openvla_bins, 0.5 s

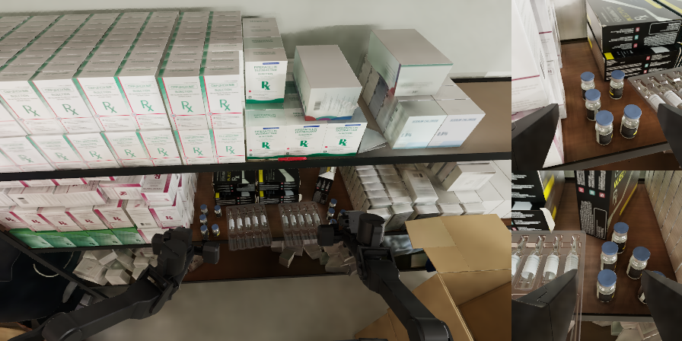R 268 165 832, -6 -28 96, 100 -5 5, 44. L -185 187 801, 14 -44 89, 99 13 -9, 69. Camera 853, 0 -66 -75

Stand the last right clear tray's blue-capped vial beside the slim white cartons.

128 127 119 118 128 127 206 128 128 128 128 128 128 203
